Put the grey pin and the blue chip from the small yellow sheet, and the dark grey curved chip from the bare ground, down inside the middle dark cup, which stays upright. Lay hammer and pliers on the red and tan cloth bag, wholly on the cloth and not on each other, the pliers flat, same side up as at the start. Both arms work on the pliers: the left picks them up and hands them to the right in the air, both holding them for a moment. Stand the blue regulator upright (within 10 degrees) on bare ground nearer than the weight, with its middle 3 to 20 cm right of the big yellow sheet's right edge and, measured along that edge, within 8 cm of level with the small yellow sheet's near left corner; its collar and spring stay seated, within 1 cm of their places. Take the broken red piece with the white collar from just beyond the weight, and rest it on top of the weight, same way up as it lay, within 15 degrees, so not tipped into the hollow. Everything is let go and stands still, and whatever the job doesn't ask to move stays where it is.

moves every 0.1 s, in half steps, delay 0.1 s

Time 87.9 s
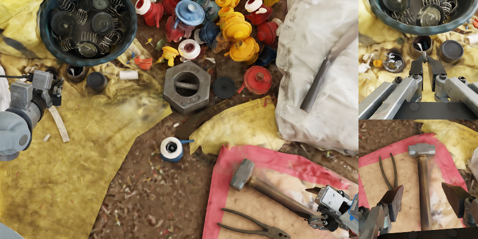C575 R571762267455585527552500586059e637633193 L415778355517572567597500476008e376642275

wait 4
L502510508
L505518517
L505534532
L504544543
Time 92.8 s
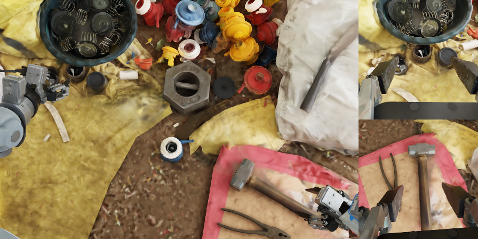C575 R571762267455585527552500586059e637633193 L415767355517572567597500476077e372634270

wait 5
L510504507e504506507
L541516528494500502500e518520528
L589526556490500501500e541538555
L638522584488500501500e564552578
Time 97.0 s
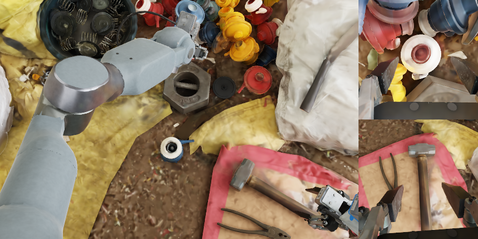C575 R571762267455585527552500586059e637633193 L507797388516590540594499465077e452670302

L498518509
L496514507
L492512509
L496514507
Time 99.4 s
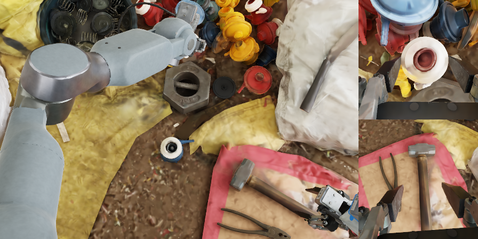C575 R571762267455585527552500586059e637633193 L506786385514590541594501466068e440663306

L513496442
L510500454
L509500473
L507502479
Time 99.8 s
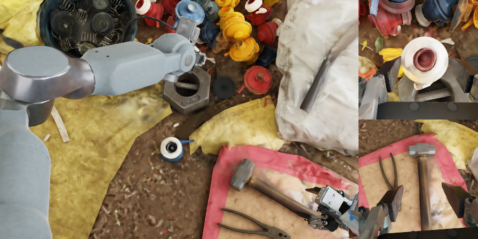C575 R571762267455585527552500586059e637633193 L507786376515591540594500465068e434663305

L503504482
L501506481
L503504482
L504508491
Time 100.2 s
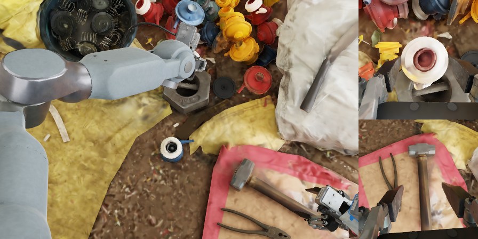C575 R571762267455585527552500586059e637633193 L506787373515590540594500466068e432664305

L503512497
L504516499
L504510501
L504504501
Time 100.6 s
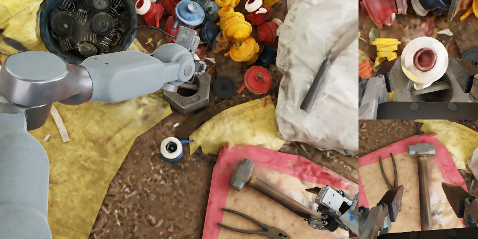C575 R571762267455585527552500586059e637633193 L506789372515591540594500466068e433665304

L505500503
L505500503
L506498500
L502498501
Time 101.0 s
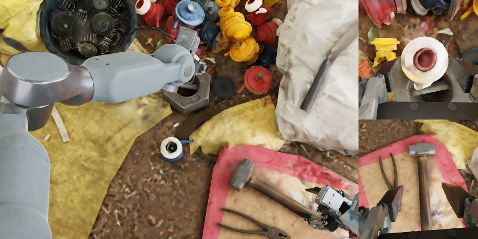C575 R571762267455585527552500586059e637633193 L506789373515590540594499465068e433665304

hold
hold
L502500499500500500522
L502500499500500500522
L502500499500500500520
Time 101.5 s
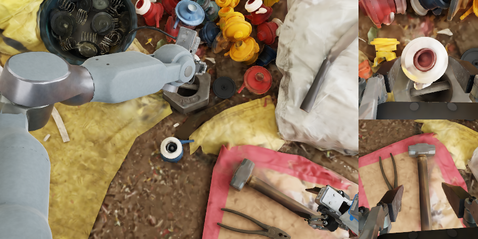C575 R571762267455585527552500586059e637633193 L507789372515590540594499465082e433665304

L500500500500500500507
hold
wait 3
L498490501
L498480499
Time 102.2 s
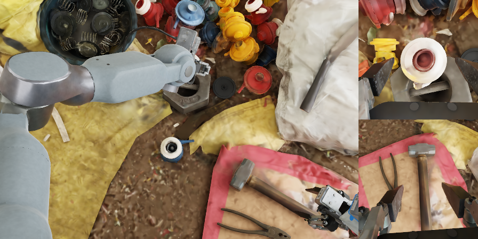C575 R571762267455585527552500586059e637633193 L507789372515590540594500465089e432664304

L498462494
L499450490
L501444481
L499444475
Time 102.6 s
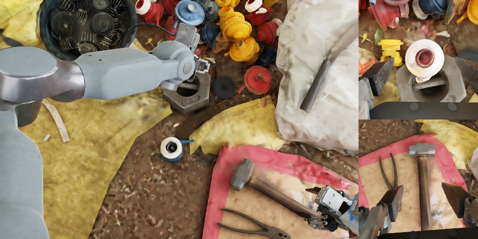C575 R571762267455585527552500586059e637633193 L505779371515590540594500466089e426660305

L498446465
L497446461
L499450461
L498454463
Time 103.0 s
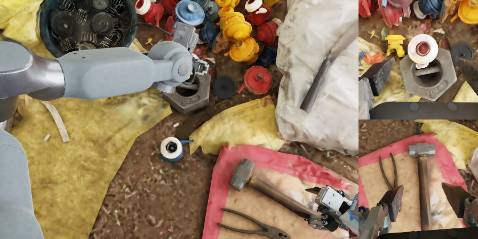C575 R571762267455585527552500586059e637633193 L504769364515590540594500466089e419655305

L500464471
L500472479
L501486489
L501494496
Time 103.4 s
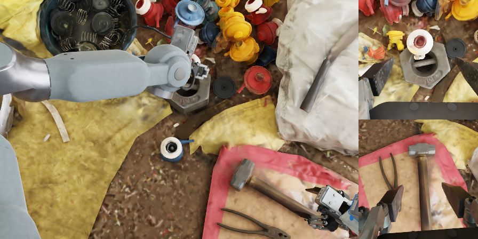C575 R571762267455585527552500586059e637633193 L504764361515590540594499465089e416653305

L498500499
hold
hold
hold
hold
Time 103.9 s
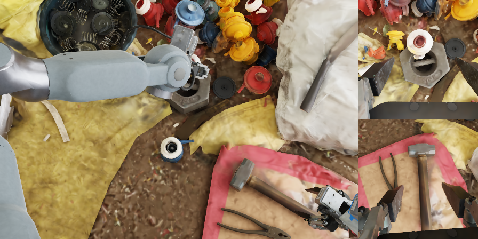C575 R571762267455585527552500586059e637633193 L504764361515590540594500465089e415653305

hold
hold
hold
hold
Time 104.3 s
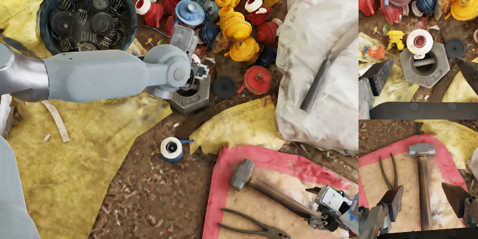C575 R571762267455585527552500586059e637633193 L504764360515590540594499465089e415653304

hold
hold
hold
hold
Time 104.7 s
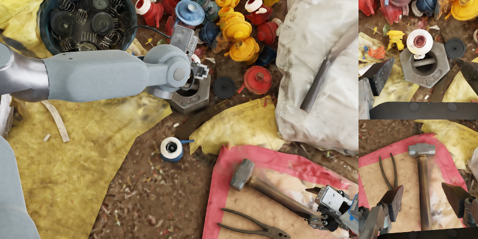C575 R571762267455585527552500586059e637633193 L504764360515590540594499465089e415653304

hold
hold
hold
hold
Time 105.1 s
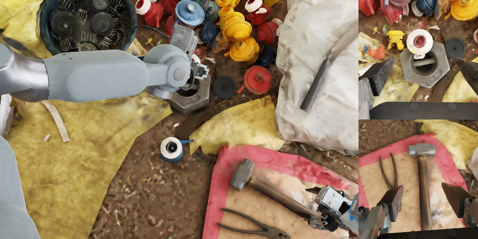C575 R571762267455585527552500586059e637633193 L504764360515590540594499465089e415653304

done
